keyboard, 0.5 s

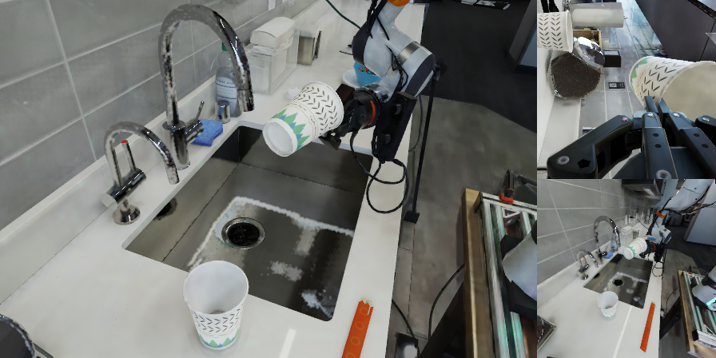R 101 305 548, -65 -12 -75, 9 -99 8, 5. Camera 526, 3 61 79, 100 -5 0

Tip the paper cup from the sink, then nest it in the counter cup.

> a33 r13 s62 i19 l17 x5
